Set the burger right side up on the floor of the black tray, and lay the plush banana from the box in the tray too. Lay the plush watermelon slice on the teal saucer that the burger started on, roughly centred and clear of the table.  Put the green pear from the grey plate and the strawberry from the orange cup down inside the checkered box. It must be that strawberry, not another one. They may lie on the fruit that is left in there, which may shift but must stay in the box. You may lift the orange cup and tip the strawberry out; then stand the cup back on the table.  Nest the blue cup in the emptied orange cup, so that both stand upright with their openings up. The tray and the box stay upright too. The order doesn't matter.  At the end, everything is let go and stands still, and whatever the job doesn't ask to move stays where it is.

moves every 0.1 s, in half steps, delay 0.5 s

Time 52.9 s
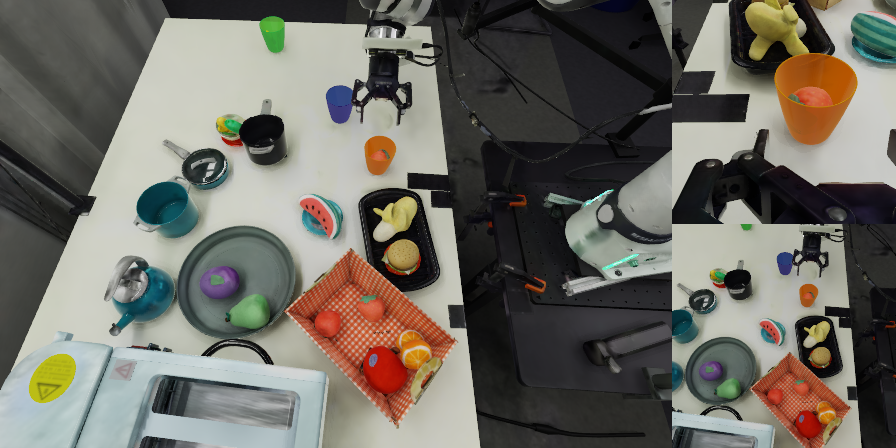C563 R526669401494550413400501507088e591564387

R504496498
R501496497
R501496497
R501496497
R501496497
R503496497
R503498497
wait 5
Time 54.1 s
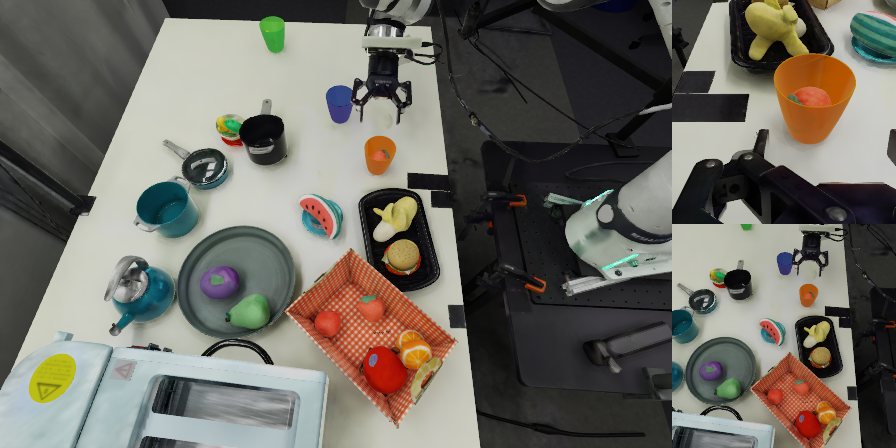C563 R526668401494550414400501507088e591563386

hold
R497512484
R497524464
R495538441
R493548424
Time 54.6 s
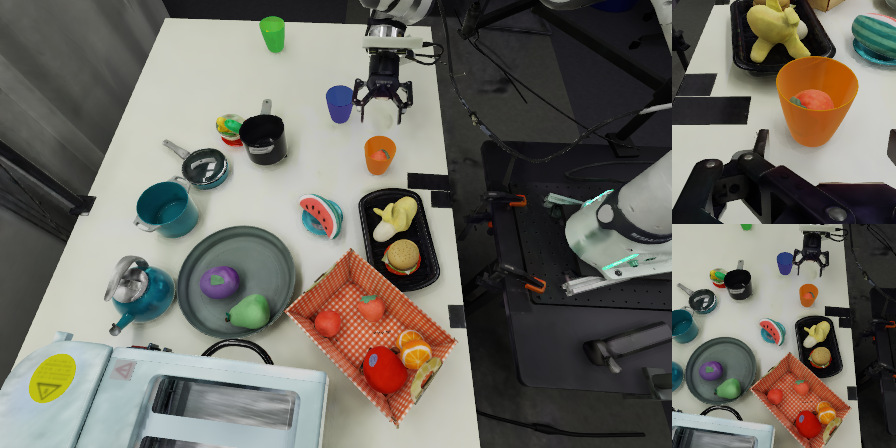C563 R526668400494550413400501507088e591563386

R493546424
R495538432
R495530445
R495524456503500505500
R495516474503500505500
R496510486503500505500
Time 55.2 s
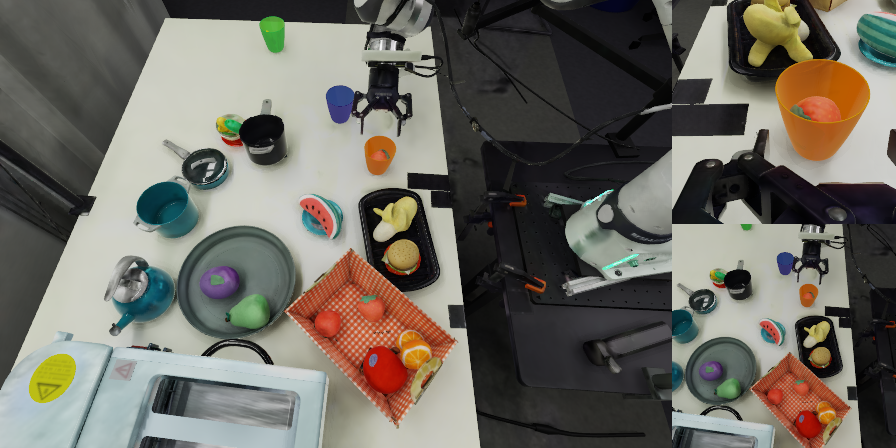C563 R526673391495549413400502507088e589561384

R495506498504500505500
R493504503504500505500
R493504503504500505460
R493504503504500505460
R494504501502500504460
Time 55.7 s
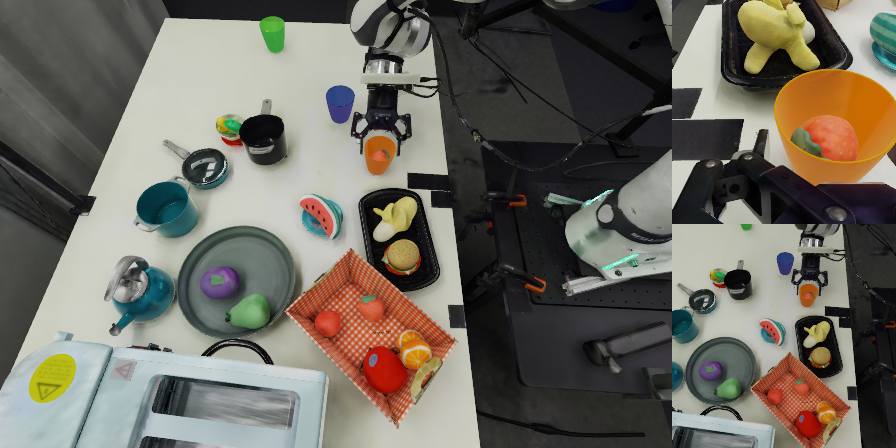C563 R526677383496548413400503507088e587559381

R496502500502500504460
R497504499501500502460
R497504499501500502460
R498482501500500500460
R498460501
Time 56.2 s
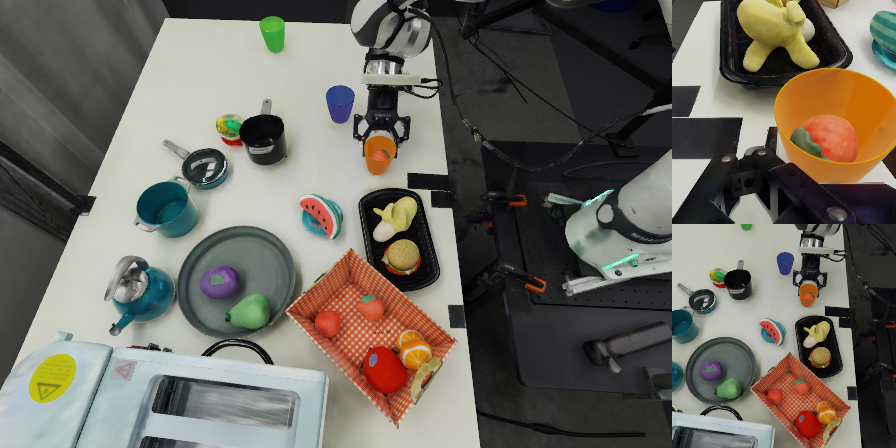C563 R525678383495549413400501507071e587559381

R500424500
R502394499
R504386498
R507388497
R511420495496502495490
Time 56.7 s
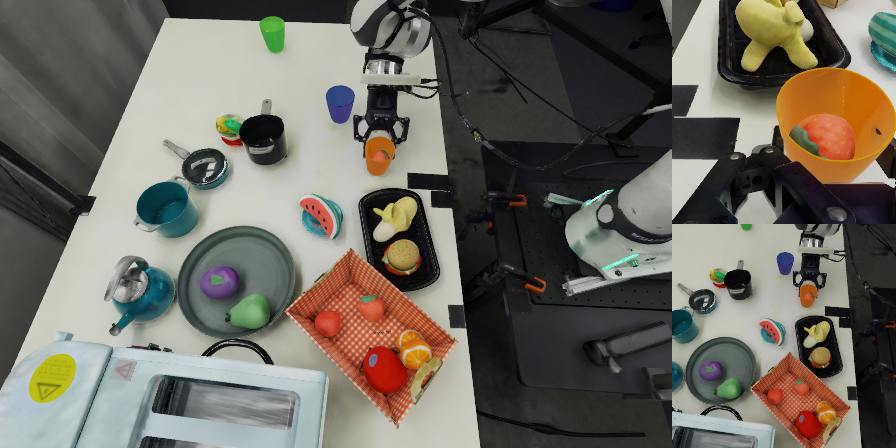C563 R525677382495550414400500506067e588557381

R513450494495502494490
R515474495493502494490
R514486496492500493490
R511488499492500493490
R509488500493500494490
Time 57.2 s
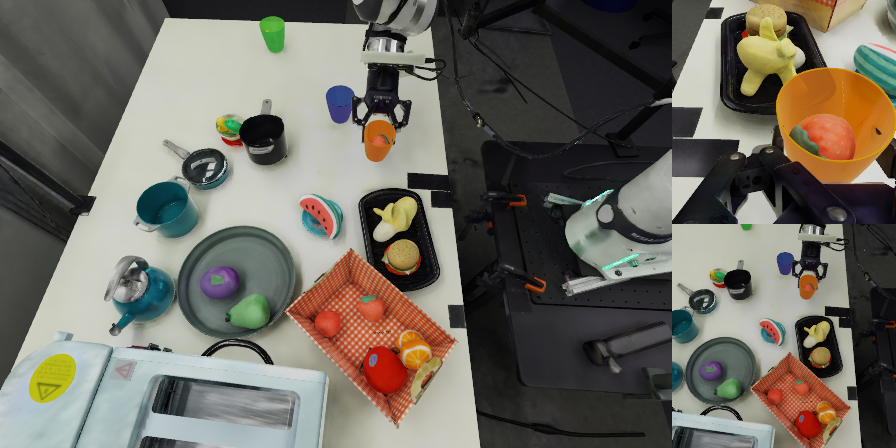C563 R523663383493552415400497506067e590549378

R506490504496500495490
R503492505
R500496504
R497498503
R497500503
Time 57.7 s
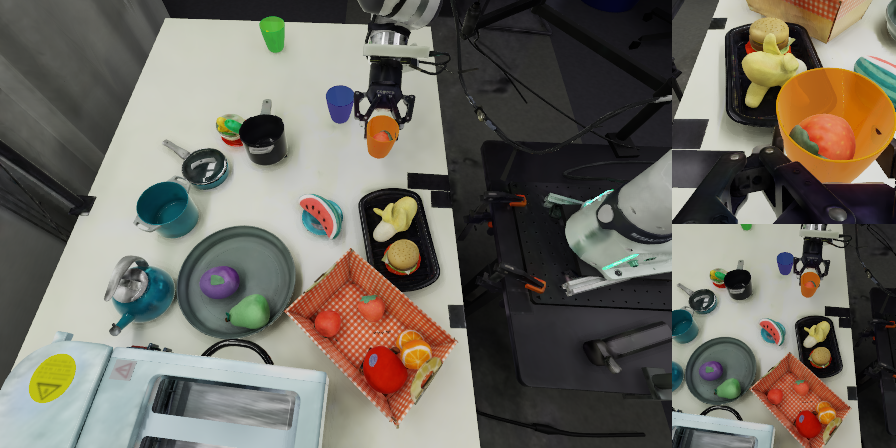C563 R524659382494551414400498506067e592546376

R499502503
R501504502
R500506500
R502506499
R502506499
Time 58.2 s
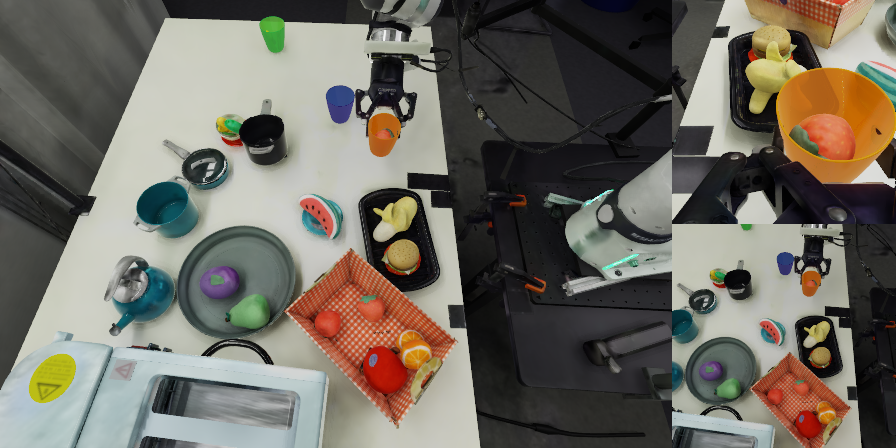C563 R525657382494549413400500507067e592546377

R502506499
R500506500
R501504502
hold
hold
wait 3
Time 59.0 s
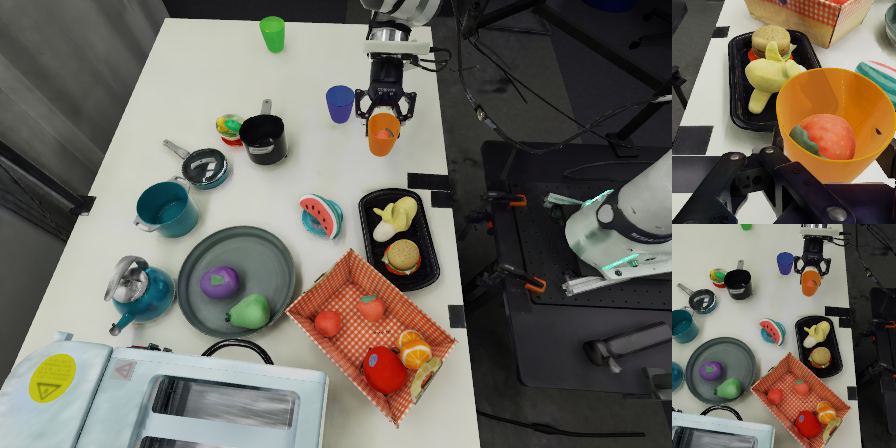C563 R525658382494549413400500507067e592546377

R501474497505498502490
R500450496512494503490
R500408485522490505490
R499372474530486508490
R500350452535486510490
R502344433540486510490
R505358410543486511490
R505376396543486513490
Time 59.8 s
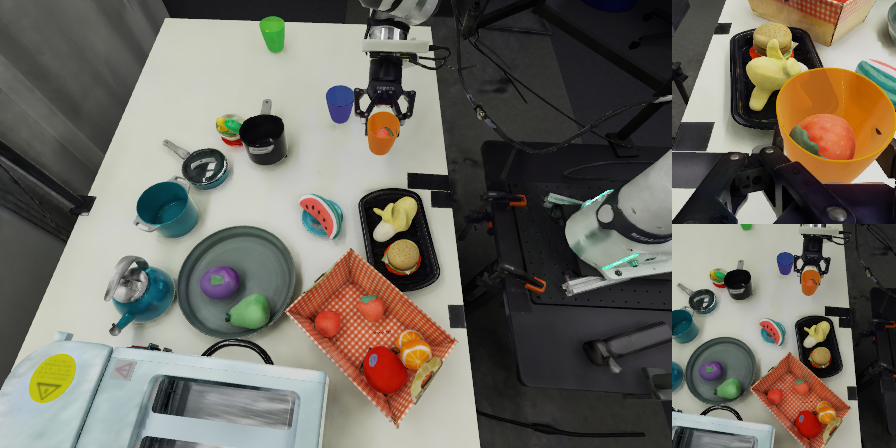C563 R524656383496552415400499504067e593544375

R504400379543488513490
R501418369543488513490
R502444376539490513490
R504464386536490512490
R506478398532492512490
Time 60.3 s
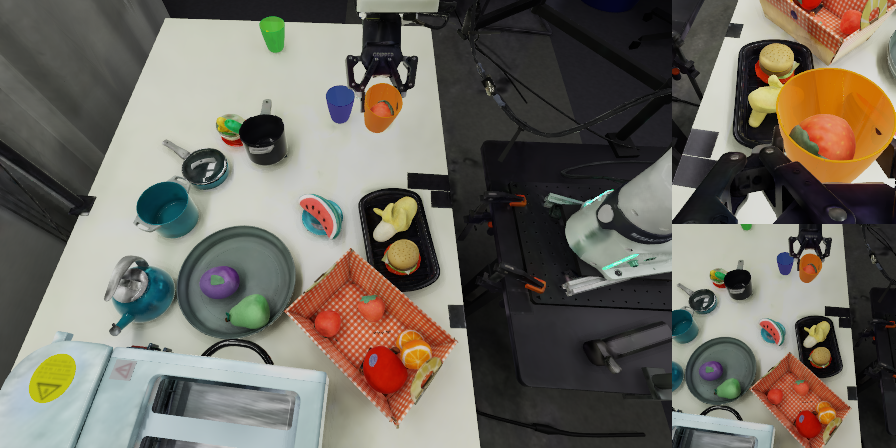C563 R520630375502567426401494491067e600527360

R509492434524496509490
R506498436524498509490
R502502433525496511490
R496502420527494512490
R500502434522496510490
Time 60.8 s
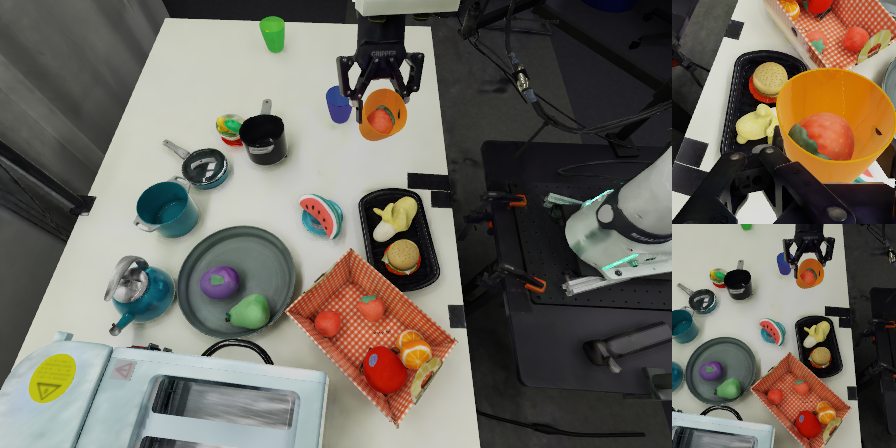C563 R517615353505582443403491478067e612514341

R499506430522496510490
R499512430525496511490
R495518423527494512490
R497516437522496510490
R498520435522496510490
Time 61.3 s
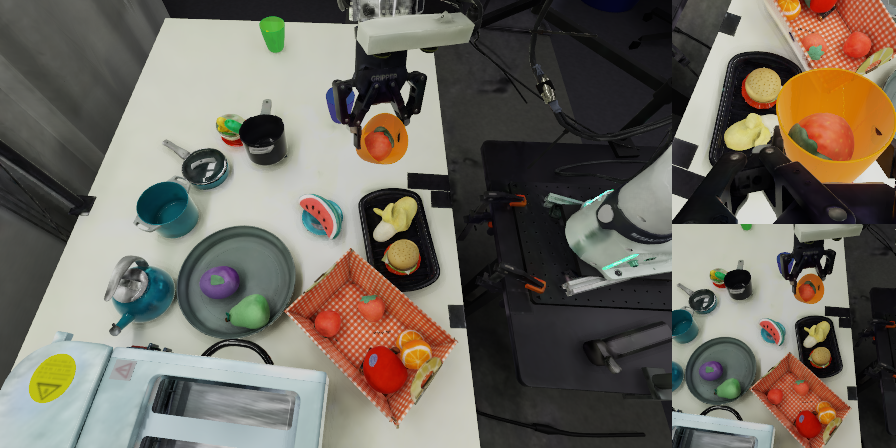C563 R515613339504589454405490471067e618511334

R497526435523496511490
R493534428526494512490
R498528444521496512490
R497536442521494512490
R495544445523494511490
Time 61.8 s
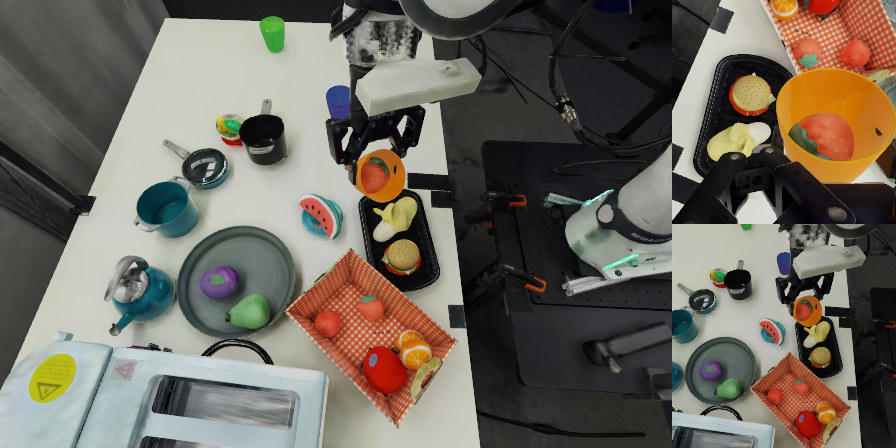C563 R513615324504594465407491465067e621510329

R491554438526492512490
R492546449519494509490
R489558448518494509490
R487566453518492511490
R485578449521492512490
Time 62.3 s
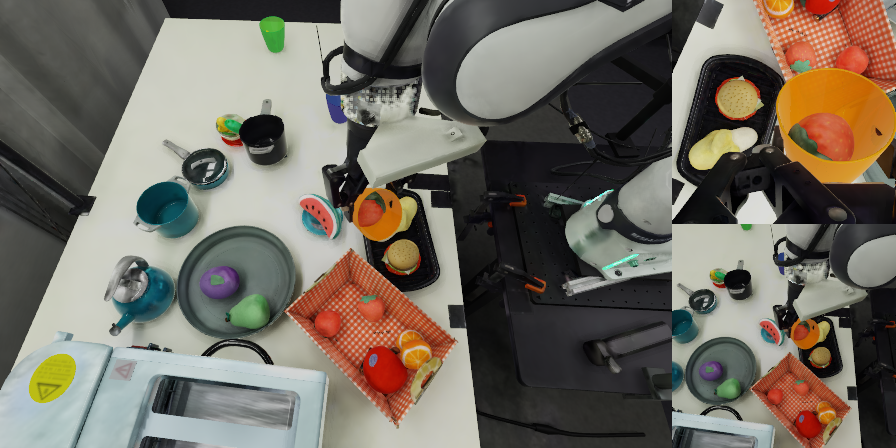C563 R511620312501597477409492459067e621510325

R491564456516494510490
R491570456516492510490
R491574462516492510490
R490586460518490511490
R493570466513492509490
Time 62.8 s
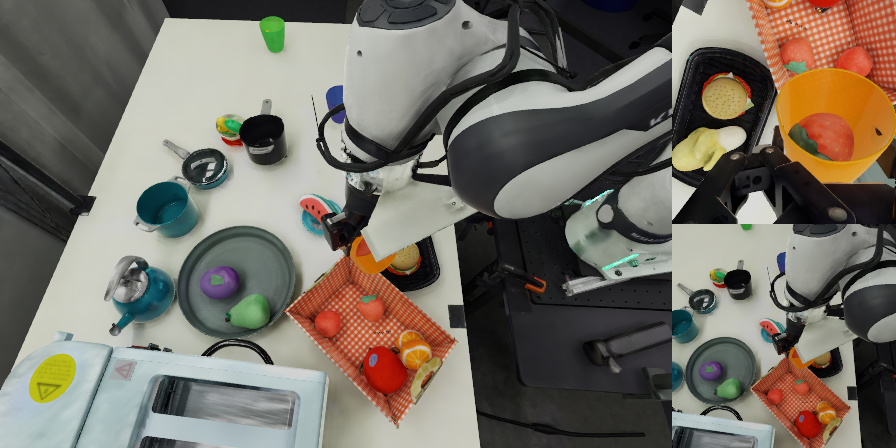C563 R510628303499600491412494453067e617511324

R495576469513492509490
R494580477516492510490
R493586479516490510490
R493572479510492508490
R494566478515494513490
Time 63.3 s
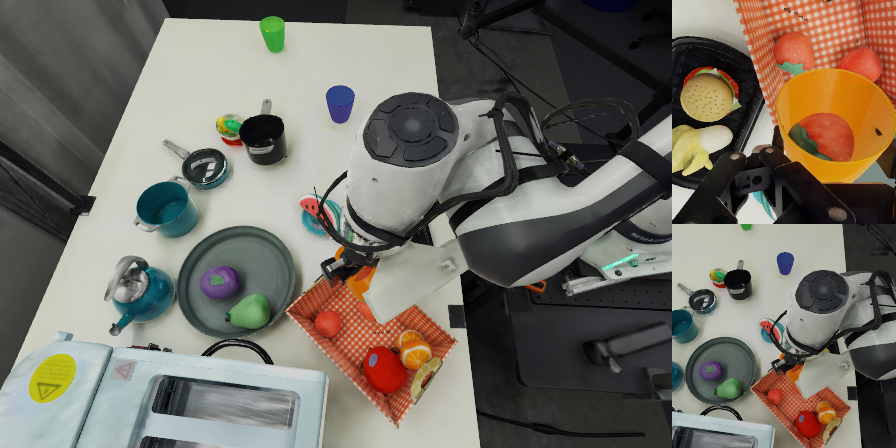C563 R508641296495600504415498447067e609514323

R492556482519494518490
R493546481517496518490
R500540476522496523490
R502532475525498526490
R503522479521498521490
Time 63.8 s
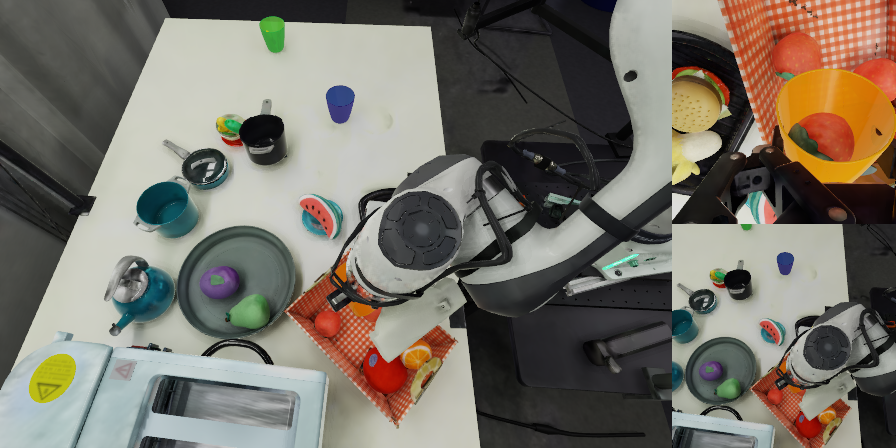C563 R508656294491598517418502442067e599519321

R508516479523500522490
R508510483529500524490
R505506487523500520490
R508506483524498520490
R509504485530498521490
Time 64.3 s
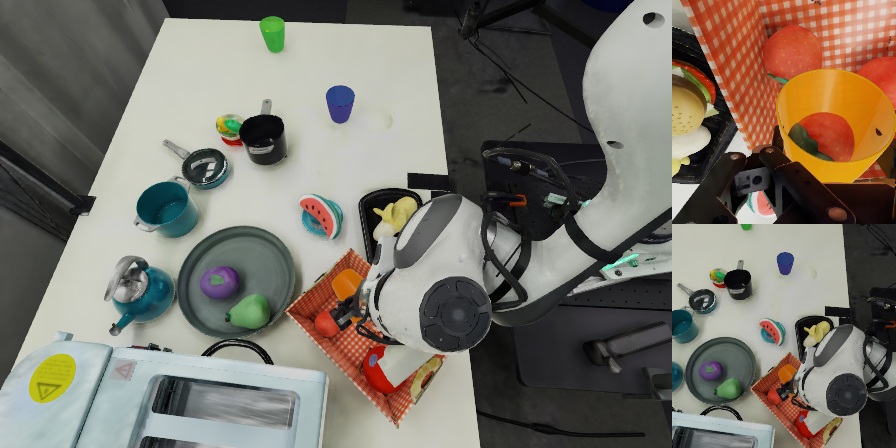C563 R508664292477591534419501441067e595522315

R511504486530500521490
R513506481527500521490
R511508482517498514490
R508508488508498507490
R505508496
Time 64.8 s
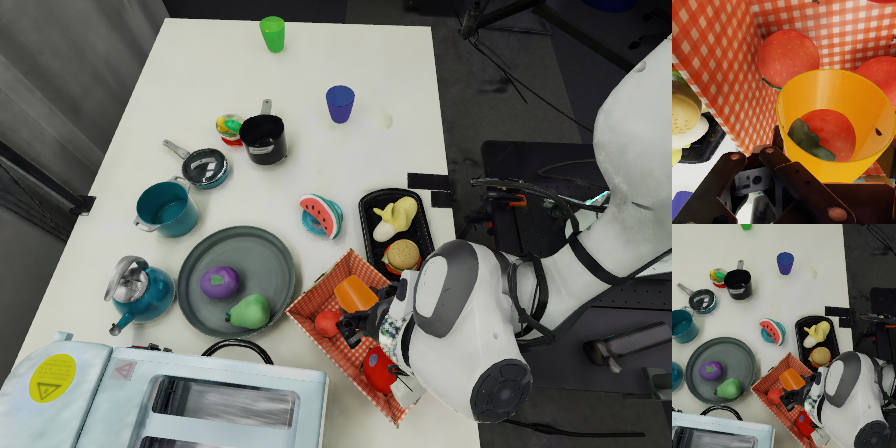C563 R508664291466581548419500441067e594524308

R504506500
R504504500
R510506498
R509506496
R509506496
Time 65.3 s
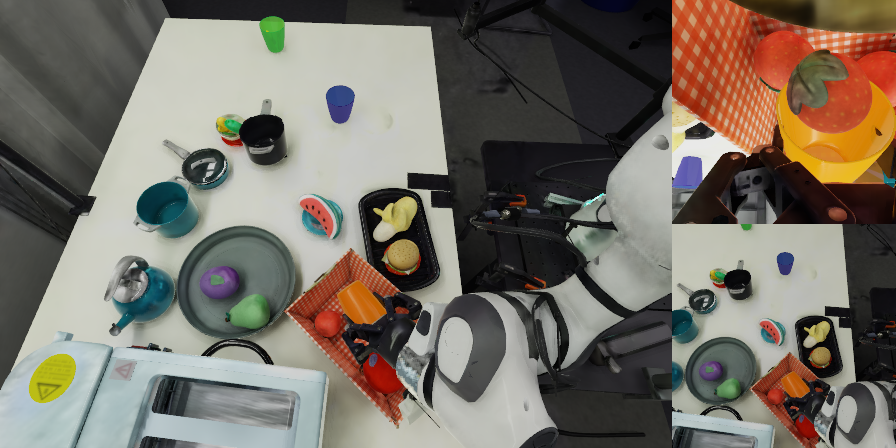C563 R509664288458569558419500441067e593527302

R509506496
R509504496
R507502497
R505500497
hold
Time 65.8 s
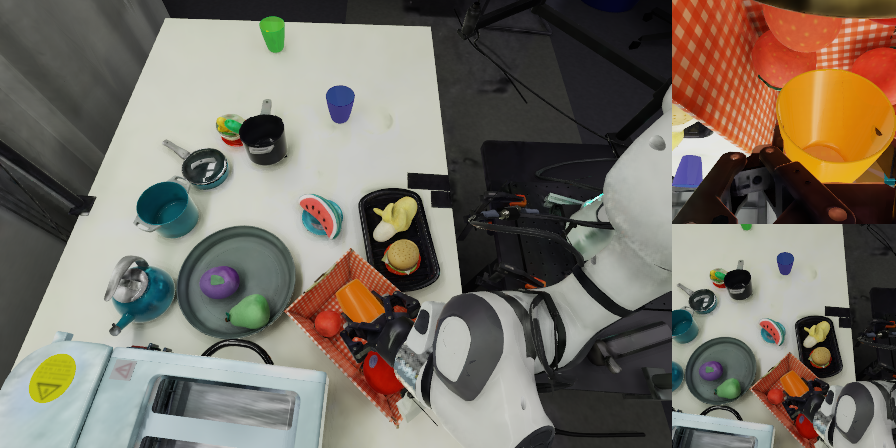C563 R509664289457569559419500442067e593527302

hold
hold
hold
R499496503
R499496503
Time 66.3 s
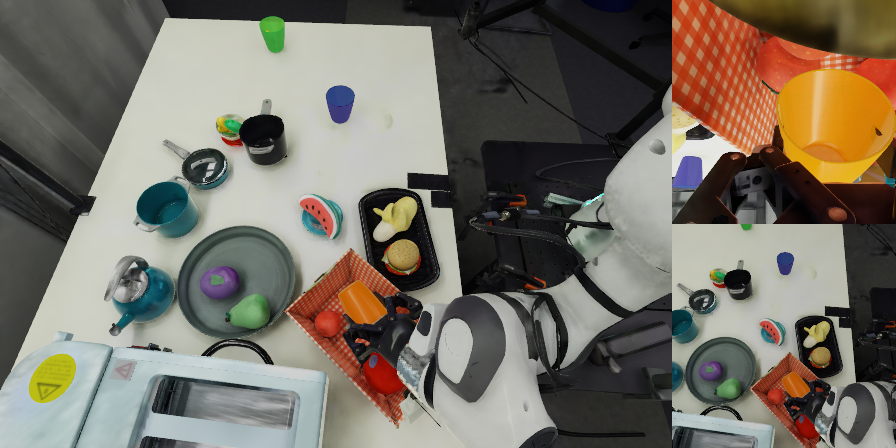C563 R510665288458569558419500441067e593527301

R499496503
R499496503
hold
hold
hold
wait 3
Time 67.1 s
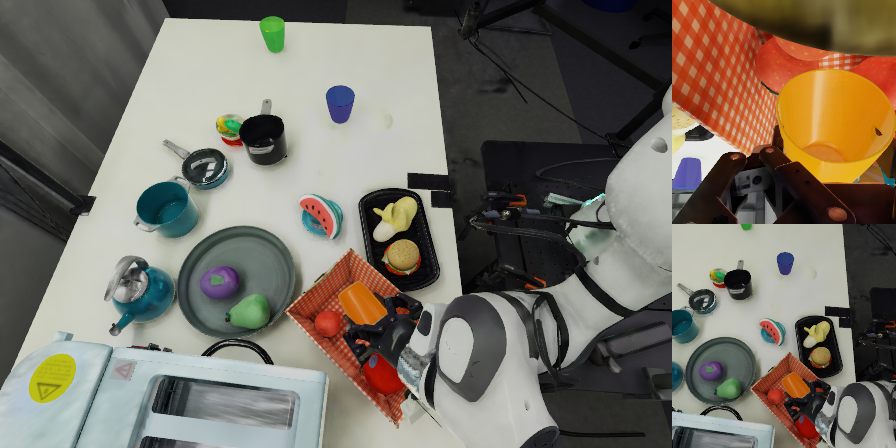C563 R510665288457569558419500441067e593527302

R498482501493500494490
R495462504486500489490
R495450509476500480490
R498444514468500473490
R504420518461504472490
R509398520456508476490
R516386534453510480490
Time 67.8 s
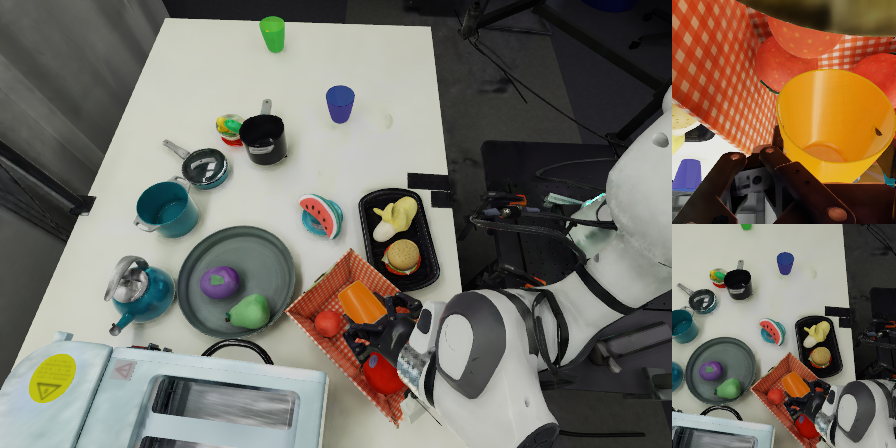C563 R509664288458571556419499441067e595525304

R522384547452512482490
R530408565456512485490
R533434577458510486490
R531460567466508489490
R530482570466506489490
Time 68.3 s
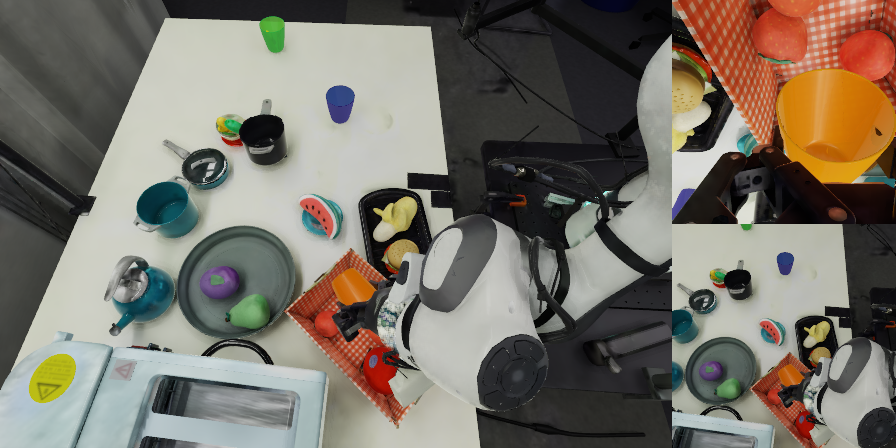C563 R507652291470587540417496444067e602518313

R527496573464508488490
R522502567466506489490
R518508573465508490490
R517512574465508490490
R514514564465508492490
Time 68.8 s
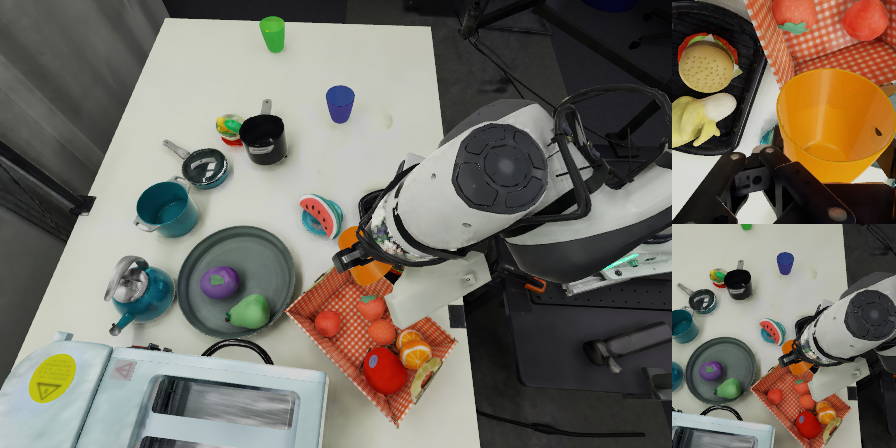C563 R510636304479596518412490454067e618511322

R516520568465508490490
R516524568462508489490
R515526557465506487490
R512532560463506486490
R507536558460506485490
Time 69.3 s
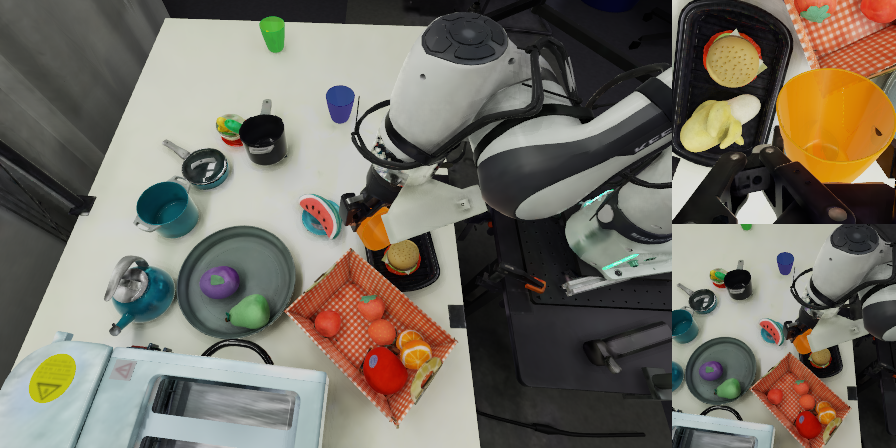C563 R514637320486599498408486463067e622509325

R499534551463504486490
R493538556461506487490
R490540560459506488490
R489538552459506488490
R487542557457506489490
